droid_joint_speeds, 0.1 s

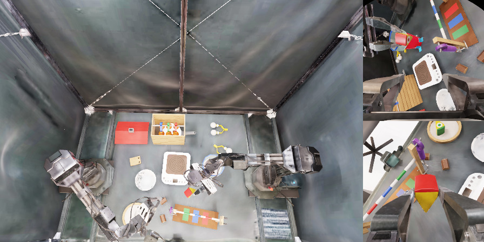R joints -2 -9 27 47 45 -56, -93 -54 219, -49 54 -69, 83 52 -18, 30. L joints -46 3 11 51 78 -21, -157 94 235, 48 -60 -64, -56 35 -75, 68. Camera -226 7 1233, 43 -1 -90, 2 -100 2

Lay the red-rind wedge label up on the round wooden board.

[-0.13, -0.04, 0.26, 0.93, -0.10, -0.89, 0.78, 0.03, 0.05, -0.06, 0.45, 0.02, -0.07, 0.00]
